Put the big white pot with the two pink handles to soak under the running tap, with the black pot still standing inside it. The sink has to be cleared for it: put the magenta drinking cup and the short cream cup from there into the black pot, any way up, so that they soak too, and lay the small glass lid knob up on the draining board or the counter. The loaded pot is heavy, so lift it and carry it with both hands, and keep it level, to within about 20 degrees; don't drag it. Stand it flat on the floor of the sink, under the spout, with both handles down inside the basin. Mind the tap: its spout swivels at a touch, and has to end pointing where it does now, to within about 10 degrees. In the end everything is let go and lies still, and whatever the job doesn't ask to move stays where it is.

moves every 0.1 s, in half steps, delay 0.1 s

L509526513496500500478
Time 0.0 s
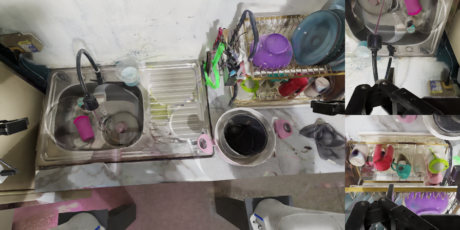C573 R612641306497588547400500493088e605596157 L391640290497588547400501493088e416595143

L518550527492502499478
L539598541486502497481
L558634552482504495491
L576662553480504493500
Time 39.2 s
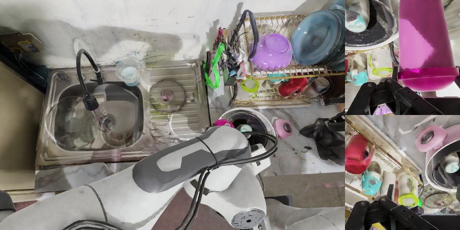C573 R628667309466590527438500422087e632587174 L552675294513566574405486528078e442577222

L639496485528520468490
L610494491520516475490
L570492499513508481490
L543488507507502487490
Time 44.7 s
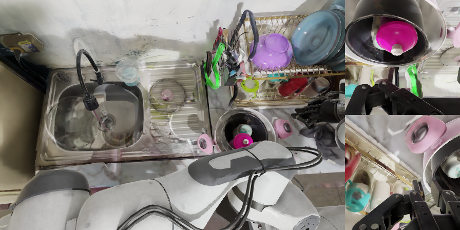C573 R613685312471593524432498427023e630580186 L562687282489582557401498484088e458589229

R444570506502516498500 L474558472426416467500
R448568506502514498500 L476566472437420462500
R456564507502510498500 L484566477456442469500
R465560510500508498500 L486564477472462478500
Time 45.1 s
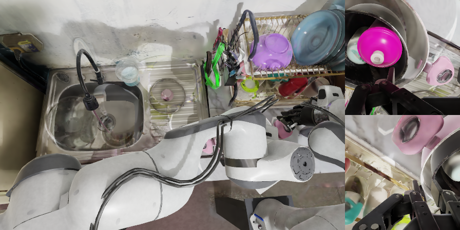C573 R606695312474593527427500432023e628576195 L556695279487597519417500444088e456590236

R475552514 L494544476483482487500
R481546515 L502524474489492491500
R489536511 L507508480491496493500
R492528507 L507500485493498492500
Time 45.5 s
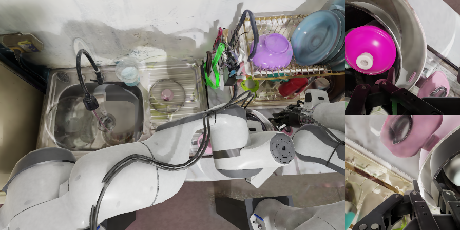C573 R602702313476593528425500434023e626573205 L554702278490599511424499435088e454591238

R496516504 L507498489494500494500
R498506504 L505498492494500494500
R498502504 L502500494496500494500
R496500504 L500500498
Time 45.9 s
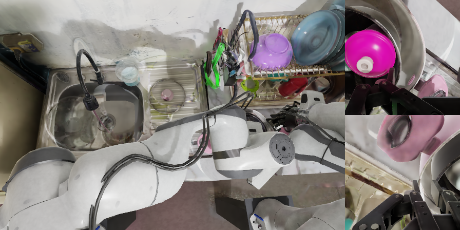C573 R601705313477593527424500435023e625572209 L555701276491599509425500434088e454591239

R496498504
R496498504
R496498504
R498498504 L500496498
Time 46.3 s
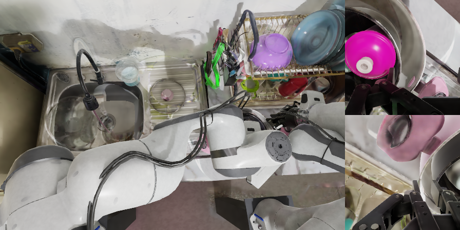C573 R601705313477593527424500435023e626572209 L555702276493599508425500434088e453591239

L498496500
L498496502
hold
hold
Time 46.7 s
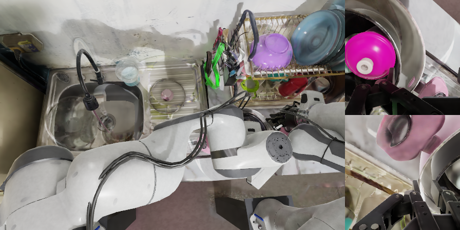C573 R601705314476593528424500435023e626572210 L555702276493599508425500434088e453590239

hold
hold
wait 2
R498506502500504502494 L498500502500500502460
R496510506500506502494 L498500500500500502460
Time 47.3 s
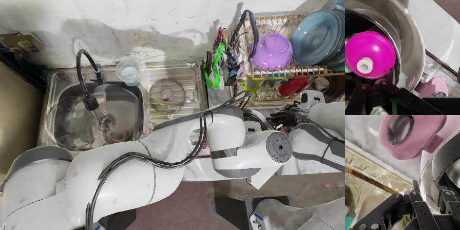C573 R601705314476593528424500435022e626572210 L555701276493599508424500434085e453590239

R494516506500506500500 L500500500500500502460
R496522506500506498500 L500500500500500502460
R498526506500506496500 L500500498500500502460
R500530506500506496500 L500500498500500502467
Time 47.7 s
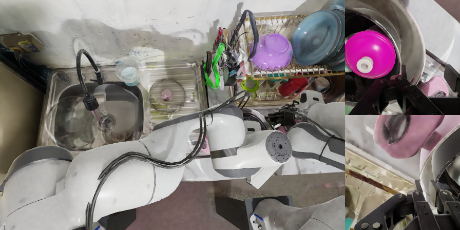C573 R600706315475592529423499437017e627572212 L555701276493599509424500434053e453590239

R500532506 L502514500500500502476
R500532506 L506526504500500500485
R501530508 L506540504500500500494
R501528510 L506550504
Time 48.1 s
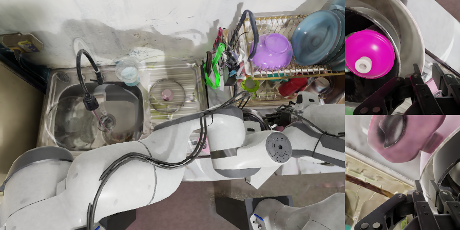C573 R599710315475592529421499438017e626572218 L554702276492599509424500434024e453591239

R503526510 L508558505
R503526510 L511562507
R502524506 L508558505
R502520502 L504554506
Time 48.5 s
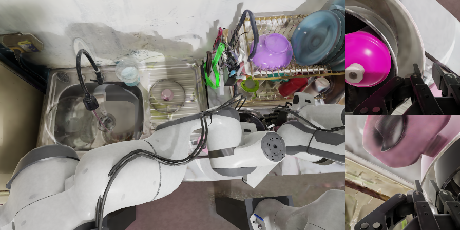C573 R598714316476593529421499438017e626572224 L553708276491599507425498434024e455592240

R504512500 L506540506
R504508500 L508526505
R504504500 L512518505
R504504500 L512512505
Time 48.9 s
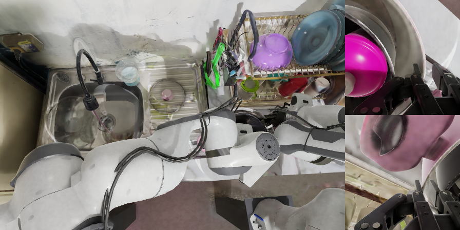C573 R598715316476593529421499438017e626572226 L552713276491599506425497434024e456594241

R504502500 L512512505
R504502500 L512512505
L510512503
L508510501
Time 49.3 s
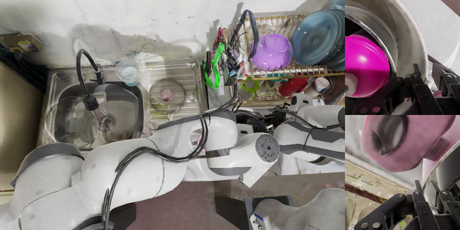C573 R598715316477593529421500438017e626572227 L553714277492599508424499435024e456594241

L506508500
L504502500
hold
L502496502
